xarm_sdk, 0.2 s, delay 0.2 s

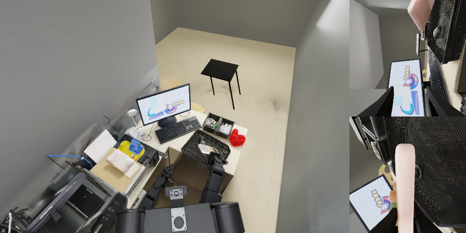R 494 -294 157, 84 -4 -54, -49 37 -79, 15. L 391 13 195, 77 -64 0, 0 0 -100, 42. Camera -113 0 1316, 66 -3 -75, -8 -100 -3
right.set_servo_cartesian([494.4, -294.1, 156.8, -124.1, 17.3, -103.8])
right.set_gripper_position(130)
left.set_servo_cartesian([391.2, 13.0, 194.8, -90.1, 0.2, -130.1])
left.set_gripper_position(360)

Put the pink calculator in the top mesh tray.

right.set_servo_cartesian([555.3, -338.7, 118.2, -134.3, -1.4, -115.1])
right.set_gripper_position(0)
left.set_gripper_position(373)
